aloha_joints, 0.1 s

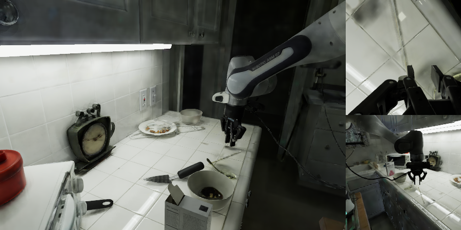R joints -18 11 -11 -117 3 129 -79, 515 -279 93, 1 0 -100, -76 65 0, 31. Camera 382 536 492, 42 -84 -34, -89 -45 2
[-0.308, 0.194, -0.197, -2.035, 0.058, 2.246, -1.381, 0.35]

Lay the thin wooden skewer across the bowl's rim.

[-0.340, 0.299, -0.187, -1.973, 0.070, 2.284, -1.579, 0.36]
